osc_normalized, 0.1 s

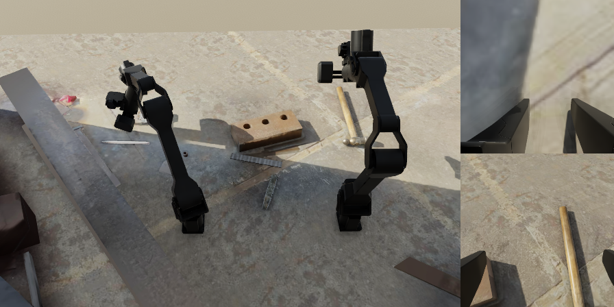R 356 -232 277, 76 0 -66, -2 -100 -1, 86. L 425 498 15, 0 41 -91, 100 -7 -3, 30. Camera -685 114 1097, 66 0 -75, -1 -100 -1

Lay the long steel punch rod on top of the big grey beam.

[0.000, 0.000, 0.000, 0.000, 0.000, 0.000, -1.00, -0.027, -0.007, 0.061, 0.000, 0.000, 0.000, 0.10]
